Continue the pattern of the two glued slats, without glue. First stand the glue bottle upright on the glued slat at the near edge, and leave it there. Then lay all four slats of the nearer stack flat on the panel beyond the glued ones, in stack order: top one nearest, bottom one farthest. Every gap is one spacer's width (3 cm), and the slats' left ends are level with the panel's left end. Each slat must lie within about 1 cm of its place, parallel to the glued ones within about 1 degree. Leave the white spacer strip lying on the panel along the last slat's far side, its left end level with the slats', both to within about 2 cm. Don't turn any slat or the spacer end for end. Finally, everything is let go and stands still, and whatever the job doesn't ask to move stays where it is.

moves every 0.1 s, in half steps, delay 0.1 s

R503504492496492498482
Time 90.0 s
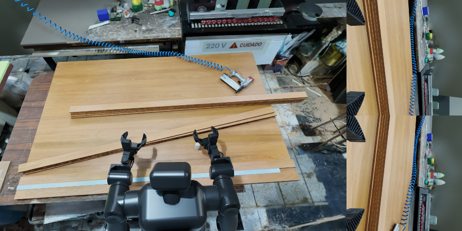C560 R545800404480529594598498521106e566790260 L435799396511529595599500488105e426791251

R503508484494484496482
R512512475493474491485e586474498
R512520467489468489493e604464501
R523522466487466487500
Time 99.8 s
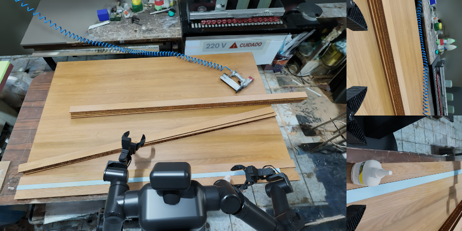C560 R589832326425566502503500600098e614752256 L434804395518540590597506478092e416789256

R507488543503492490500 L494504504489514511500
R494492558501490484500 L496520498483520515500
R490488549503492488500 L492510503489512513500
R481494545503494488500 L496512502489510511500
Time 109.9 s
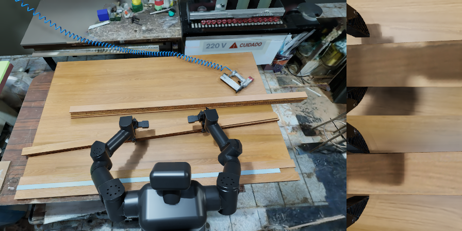C560 R552851428499599511487489598072e571762340 L422852409499600504513504401074e404756331

R505502516504506500500 L496492550510504501500
R503502516504504500500 L496492552512504501500
R503504518504504500500 L496492550512504501500
R503504518506506498500 L496490550512504501500
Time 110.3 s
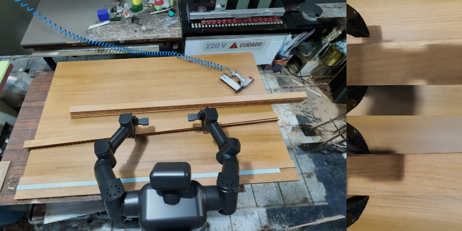C560 R552850433499599515490485598072e568761342 L422852418499600510509510401074e409756334

R503502516506506498500 L496490550512502501500
R503502516504504500500 L496490552514502501500
R505504512504504500500 L497490544512504501500
R500500500500500500500 L500500500500500500500
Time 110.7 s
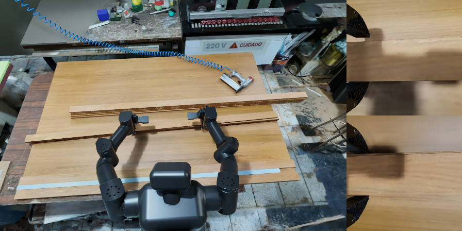C560 R551850437499598520493480598073e565760343 L421851425499599515507515401074e411755336

R500500500500500500500 L500500500500500500500
R504504498 L503510486
R506506496 L501508490
R504506494 L499508488e492502495
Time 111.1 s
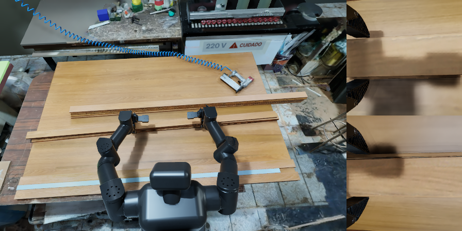C560 R551849438498598521493479598073e565760344 L422850426499599517505517402073e413755337

R504506494 L501506490
R504504496 L499506492
R502504496 L498504494
L499506492
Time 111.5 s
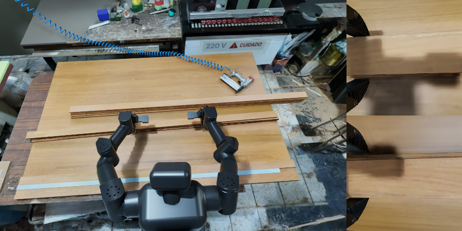C560 R551849438499598521494479598073e565760343 L422850426499599517506517402073e412755336

L500506494
L500504494
L500504496
hold
hold
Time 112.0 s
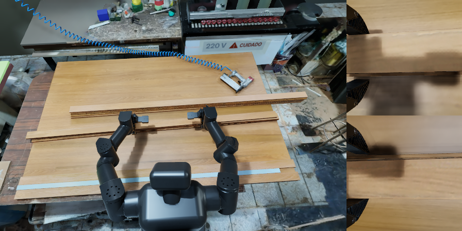C560 R551850438499598521493479598073e565760344 L422851425499599516506516401073e412755337

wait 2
R500486500496498500505 L500484500494498500505
R500474500492498499505 L500470500488496499505
R500462506490496499500 L500456506486496499500
R499458508490496497500 L497452510486496499500
R501472508 L497470510494496502500
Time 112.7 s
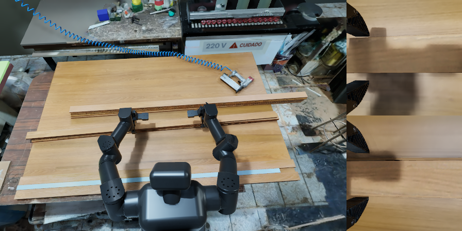C560 R551845437499599514491486599076e563757346 L422845424500600506508506400076e416752339

R500490506 L495488510
L496498502
hold
hold
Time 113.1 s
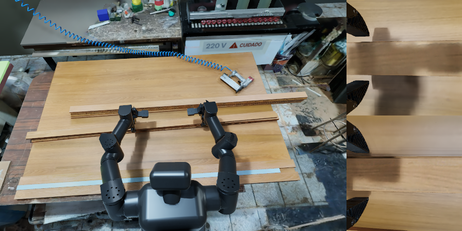C560 R551843438500599513491487599077e562754347 L422843425499600505509505401077e419750341

hold
hold
R500498500
R500498498498500500500 L498498502498500500500
R500500498498500500473 L500498502498500500472
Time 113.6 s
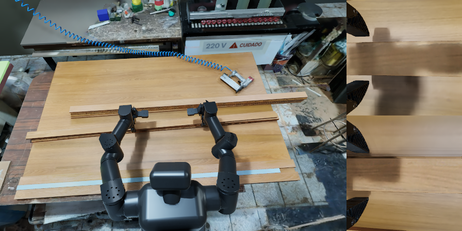C560 R551843437500599512491488599077e562754347 L421843425499600505509505401077e418750341

R500498500500500500473 L500498500500500498472
R498498500500500502479 L500500498500500498479
R500500498498500500492 L500502500500500500492
R502502498498500500494 L500502500498500500495
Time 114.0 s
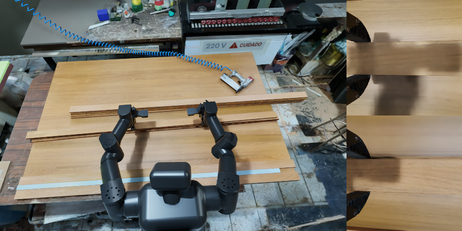C560 R551842438500599512491488599057e561754348 L421842425499600504509505401055e419750341

R502502498500500500494 L500502500500500500494
R500502498500500500494 L500500500500500500494
R500486496500500500504 L500486496500500500505
R503472492 L500470494
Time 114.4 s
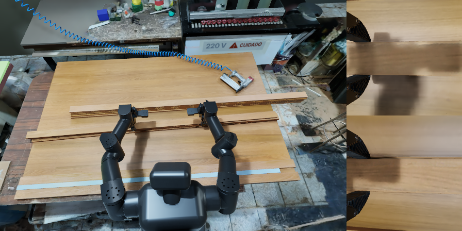C560 R551842438499599512491488599056e561754348 L421842425499600504509504401055e420749342

R500476500 L500474500
R498486506 L498484506
R500492506 L498490506
R500494506 L500490506
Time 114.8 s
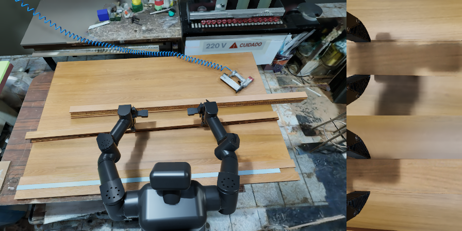C560 R551840436500599511491489599056e566756346 L422840424499600503509504400055e415749340

R500494506 L500490506
R500494506 L500490506
R500494506 L500492506
R500496504 L500494504
L500496502
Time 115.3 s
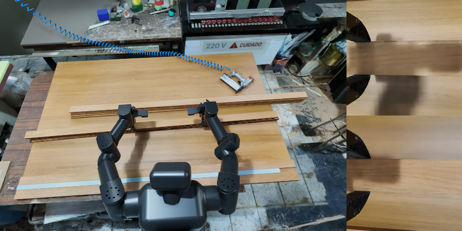C560 R551839436499599512491488599056e566756346 L421839424499600504509504400055e414749340

hold
hold
R504500478 L503500480
R507500456 L507502460
R511506435 L510506439
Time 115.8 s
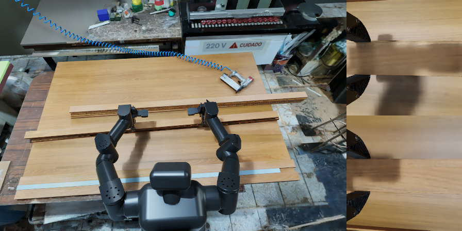C560 R551838436500599513491487599056e568757345 L422838423499600505509505401055e412749339

R511506427 L511506431
R509506436 L508504442
R509508436 L508508442500502500500
R511510431498502500500 L509510436
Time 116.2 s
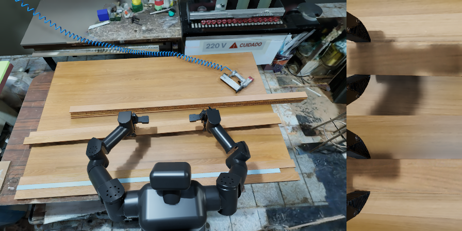C560 R554839423500599512491488599056e581764335 L424839411499600504509504400055e400751332

R511512429 L511514437
R513512429 L511512437
R513510427 L511512435
R511510429 L511512437500502500500
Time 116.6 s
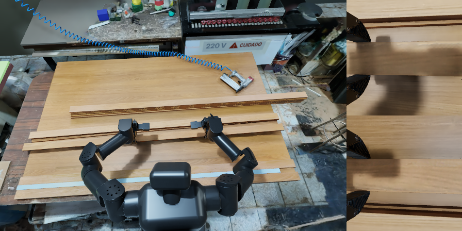C560 R556840408500599513492487599056e591767324 L426840397499600504508504400055e391753324

R511512429 L511514437
R511514427 L509516434
R511516429 L509516434
R511516427 L509516434
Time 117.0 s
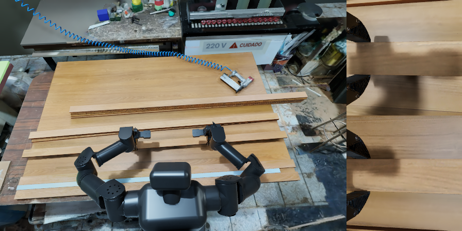C560 R558842395500599512492488599056e599768314 L429842384500600504508504400055e386754317

R511518425498502500500 L509518434500502500500
R509518426 L509520434
R509520432 L508520438
R510518441 L508520444
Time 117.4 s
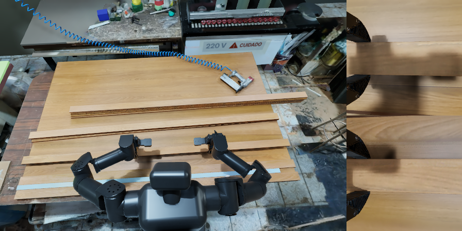C560 R560845381500599512493488599056e605767305 L431845372500600504507504400055e382755311

R508518448 L507518454
R507518458 L505518464
R504516466 L502516472
R502514470 L502516474
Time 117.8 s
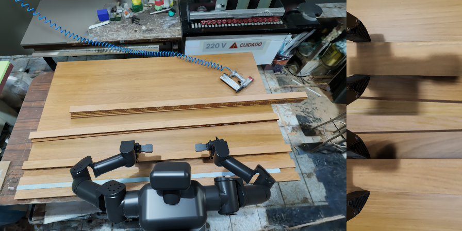C560 R562848373500599513493488599056e608766299 L432848365500600504507504400055e381757308

R501510482 L499510486
R501510486 L499512490
R501512488 L499514492
R501514486 L499514490
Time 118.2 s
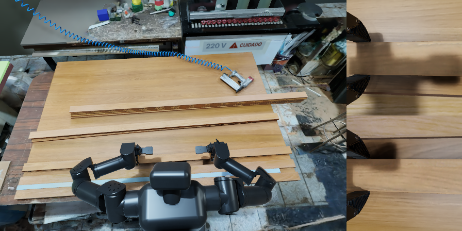C560 R563850370500599512493488599056e609766297 L433850361500600504507504400055e381758306

R501514490 L498514494
R501514492 L498514496
R500514494 L498514498
R500514494 L498514498
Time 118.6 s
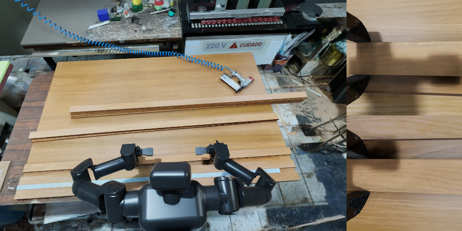C560 R563852369500599512493488599056e609766296 L433852360500600504507504400055e381759306

R500510494 L498510498
R500506494 L498506498
R500504494 L498506498
R500504494 L498506498
R500504494 L498506498
R500504494 L498506498
R500504494 L498506498
R500504494 L498506498
R500502494498502500514 L498504498500502502515
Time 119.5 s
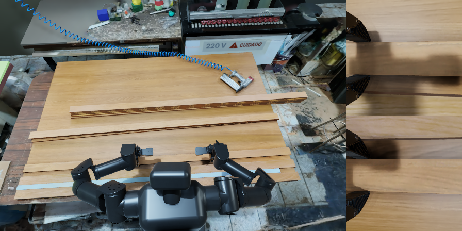C560 R563853369500599512493488599056e609766296 L433853360500600504507504400055e381759306

R500502494498502500514 L498502498500502502515
R500484498500500500511 L500486498498500500512
R498464504500500502505 L500468496
R491464535502500502510 L490470525500500500509
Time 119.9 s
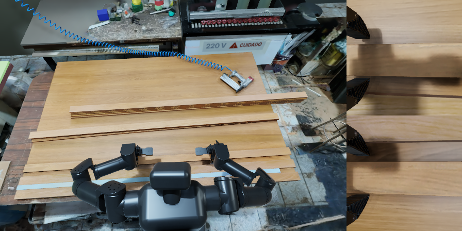C560 R563851368500599511493489599068e608766297 L432851361499600504507504400069e381758306

R485474565502500500509 L480482551502502500508
R483480569502500500507 L476488554500500500506
R481484569 L476490554
R483486573 L478492561500500500500
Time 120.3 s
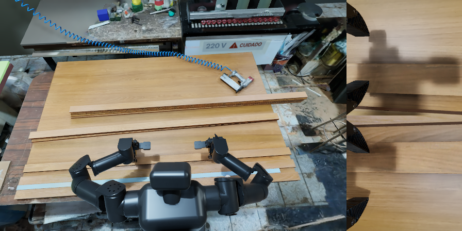C560 R560847378500599511493489599077e605767303 L428846371499600505507505400077e381755309

R483486571 L476494558
R485486571 L476494556500500500500
R483488573 L476494558
R483486569 L476494556502498500500
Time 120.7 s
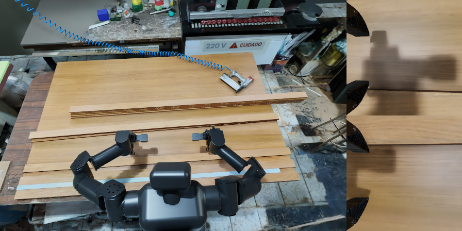C560 R557846392500599511493489599077e598769313 L423845384499600506507506400077e383754314

R483486571 L476494556
R483486573502498500500 L476494558
R483486569 L476494558
R483486569 L474494558
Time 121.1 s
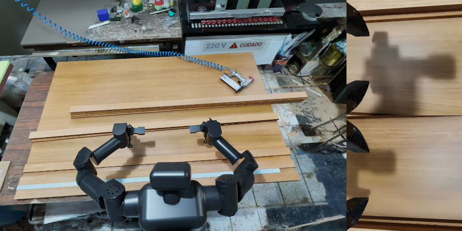C560 R554844404500599512492488599077e591769321 L418843395499600508507508401077e386753318

R481488573 L474494558500500500500
R483486571 L476494556
R485488567 L476498554502498500500
R486492561 L478502551
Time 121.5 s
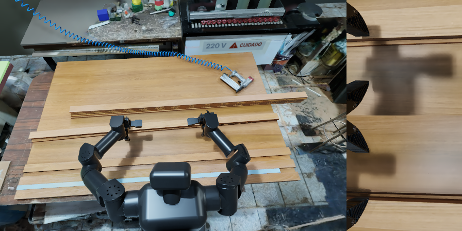C560 R550843419499599512492488599077e581766332 L412842410499600509507509401077e392751326

R486492553 L481502541
R491494543 L486500533
R494494530 L491502519
R494494524 L493504514
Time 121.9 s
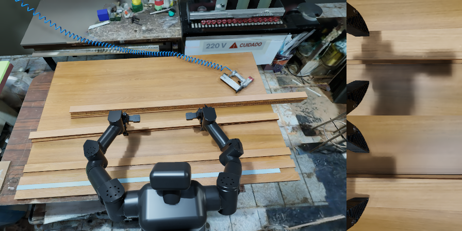C560 R548842428499599512492488599077e573763339 L408841418499600510508510401077e398751331

R492496524 L495506514
R492496522 L495504514
R495496518 L495504510
R495496518 L495504510
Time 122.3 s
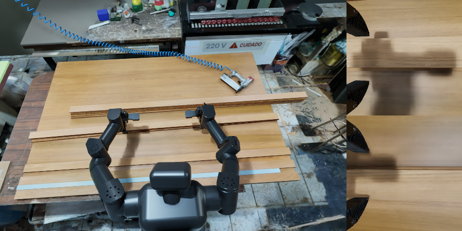C560 R547842432500599512492488599077e567760343 L407841422499600510508510401077e403750334

R495494518 L497504510
R495494518 L497504510
R495496514 L498504506
R497496508
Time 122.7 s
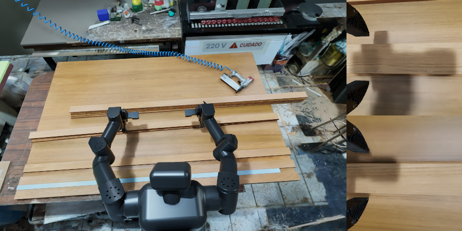C560 R547842435500599512492488599077e564757345 L406841424499600510508510401077e407750337

R498496504 L502504496e496506496
R498496504 L504504496e496508494
R498496504 L506506494
R498496504 L504504496
